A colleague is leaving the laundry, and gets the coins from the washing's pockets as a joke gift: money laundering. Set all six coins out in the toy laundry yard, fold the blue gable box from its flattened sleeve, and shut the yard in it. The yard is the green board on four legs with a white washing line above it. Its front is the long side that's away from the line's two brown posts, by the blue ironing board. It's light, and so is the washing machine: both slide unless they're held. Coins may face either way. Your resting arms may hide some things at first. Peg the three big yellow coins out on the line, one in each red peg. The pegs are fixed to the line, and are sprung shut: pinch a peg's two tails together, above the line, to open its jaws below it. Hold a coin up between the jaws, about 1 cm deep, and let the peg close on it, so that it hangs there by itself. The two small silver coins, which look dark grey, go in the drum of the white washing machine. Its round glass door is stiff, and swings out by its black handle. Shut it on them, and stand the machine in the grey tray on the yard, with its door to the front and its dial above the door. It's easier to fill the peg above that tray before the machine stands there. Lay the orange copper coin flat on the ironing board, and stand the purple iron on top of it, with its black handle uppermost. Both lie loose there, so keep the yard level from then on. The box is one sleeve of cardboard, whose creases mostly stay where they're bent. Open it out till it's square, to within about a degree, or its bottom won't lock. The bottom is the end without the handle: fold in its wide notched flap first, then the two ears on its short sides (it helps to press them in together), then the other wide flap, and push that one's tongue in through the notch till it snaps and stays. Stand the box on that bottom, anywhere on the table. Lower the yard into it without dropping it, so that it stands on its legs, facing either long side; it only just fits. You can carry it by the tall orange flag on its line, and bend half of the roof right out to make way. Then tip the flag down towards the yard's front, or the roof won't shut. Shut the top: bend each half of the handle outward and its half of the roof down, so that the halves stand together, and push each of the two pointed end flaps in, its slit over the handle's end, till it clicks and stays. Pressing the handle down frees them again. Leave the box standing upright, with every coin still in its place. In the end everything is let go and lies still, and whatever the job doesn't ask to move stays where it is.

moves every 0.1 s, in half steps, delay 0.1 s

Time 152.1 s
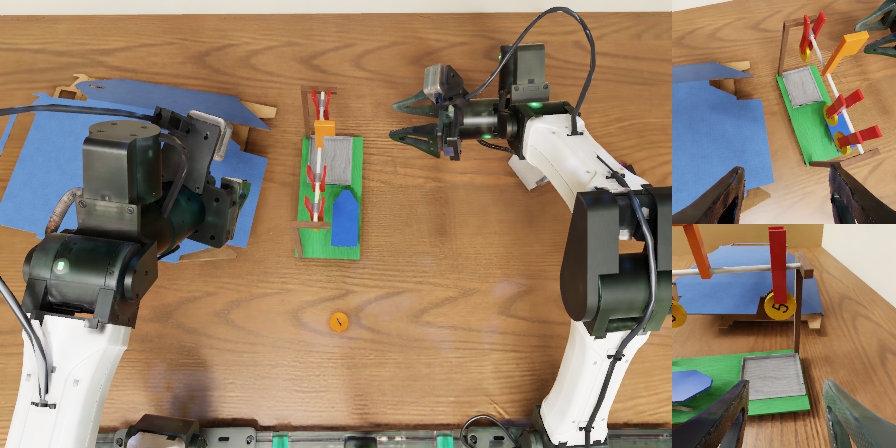C571 R520685352404527512513502599044 L467653315532572562593490465050

R559506479496526497500 L483514408514528502500
R549506490491522495500 L493506430512526501500
R550510494488526494500 L496510431512528501500
R554516492491528495500 L494516423512530501500
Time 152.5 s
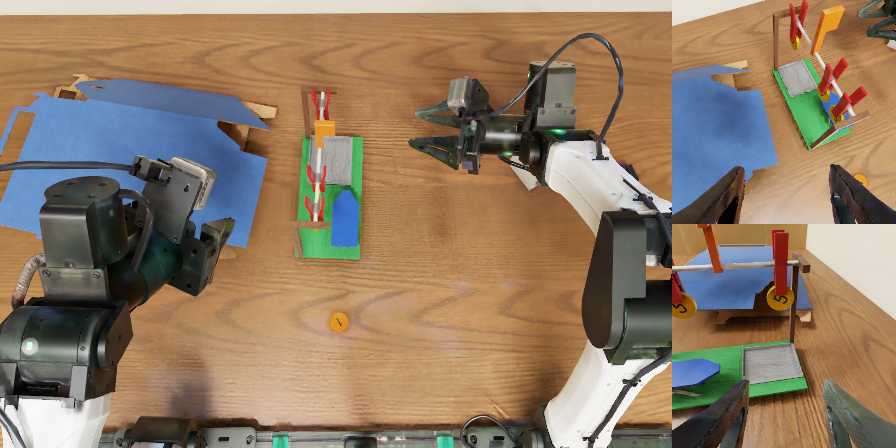C571 R527683348406526521522500598044 L463652303536567566590494457050

R566518489488534494500 L492518409514530502500
R552514498488528494500 L503506432518528500500
R559514494488532494500 L513506463513526498500
R573516490488538494500 L516512483504520498500
